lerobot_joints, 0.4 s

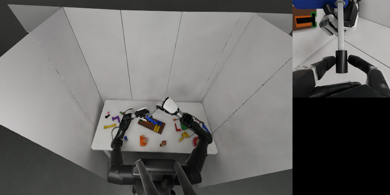R joints -52 -44 25 -28 -23 5 24, 436 -47 437, 51 54 -67, 18 70 69, 19, tips -7 130 176, -6 171 176, -9 119 108, -35 125 113, -59 129 105. L joints -38 19 -19 17 -47 -11 -55, 380 14 347, -81 -58 6, 49 -61 63, 18, tips 7 129 179, 7 171 177, 12 121 112, 39 124 115, 64 129 106. Camera -107 55 1200, 64 -1 -77, 1 -100 1
{"right_j1.pos": -52.1, "right_j2.pos": -44.1, "right_j3.pos": 24.6, "right_j4.pos": -28.0, "right_j5.pos": -23.2, "right_j6.pos": 5.0, "right_j7.pos": 23.6, "right_grip.pos": 19, "right_thumb_x.pos": -7.3, "right_thumb_y.pos": 129.8, "right_thumb_z.pos": 175.5, "right_index_x.pos": -5.7, "right_index_y.pos": 170.7, "right_index_z.pos": 176.1, "right_middle_x.pos": -8.9, "right_middle_y.pos": 118.8, "right_middle_z.pos": 108.5, "right_ring_x.pos": -34.5, "right_ring_y.pos": 125.1, "right_ring_z.pos": 113.0, "right_little_x.pos": -58.7, "right_little_y.pos": 128.8, "right_little_z.pos": 105.4, "left_j1.pos": -37.7, "left_j2.pos": 18.5, "left_j3.pos": -19.1, "left_j4.pos": 16.9, "left_j5.pos": -46.8, "left_j6.pos": -10.7, "left_j7.pos": -55.1, "left_grip.pos": 18, "left_thumb_x.pos": 7.1, "left_thumb_y.pos": 129.5, "left_thumb_z.pos": 178.9, "left_index_x.pos": 7.3, "left_index_y.pos": 171.0, "left_index_z.pos": 177.5, "left_middle_x.pos": 11.8, "left_middle_y.pos": 121.4, "left_middle_z.pos": 112.0, "left_ring_x.pos": 38.9, "left_ring_y.pos": 124.4, "left_ring_z.pos": 115.2, "left_little_x.pos": 64.0, "left_little_y.pos": 129.1, "left_little_z.pos": 105.8}

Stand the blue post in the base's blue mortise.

{"right_j1.pos": -51.7, "right_j2.pos": -43.6, "right_j3.pos": 25.0, "right_j4.pos": -29.2, "right_j5.pos": -24.0, "right_j6.pos": 6.0, "right_j7.pos": 23.9, "right_grip.pos": 0, "right_thumb_x.pos": -7.4, "right_thumb_y.pos": 129.0, "right_thumb_z.pos": 175.8, "right_index_x.pos": -5.6, "right_index_y.pos": 170.5, "right_index_z.pos": 176.1, "right_middle_x.pos": -8.9, "right_middle_y.pos": 118.8, "right_middle_z.pos": 108.4, "right_ring_x.pos": -34.5, "right_ring_y.pos": 125.1, "right_ring_z.pos": 112.9, "right_little_x.pos": -58.7, "right_little_y.pos": 128.8, "right_little_z.pos": 105.4, "left_j1.pos": -37.9, "left_j2.pos": 18.4, "left_j3.pos": -19.2, "left_j4.pos": 16.7, "left_j5.pos": -46.6, "left_j6.pos": -10.7, "left_j7.pos": -54.7, "left_grip.pos": 0, "left_thumb_x.pos": 7.2, "left_thumb_y.pos": 128.9, "left_thumb_z.pos": 179.1, "left_index_x.pos": 7.2, "left_index_y.pos": 170.9, "left_index_z.pos": 177.5, "left_middle_x.pos": 11.8, "left_middle_y.pos": 121.4, "left_middle_z.pos": 112.0, "left_ring_x.pos": 38.9, "left_ring_y.pos": 124.4, "left_ring_z.pos": 115.2, "left_little_x.pos": 64.0, "left_little_y.pos": 129.1, "left_little_z.pos": 105.8}
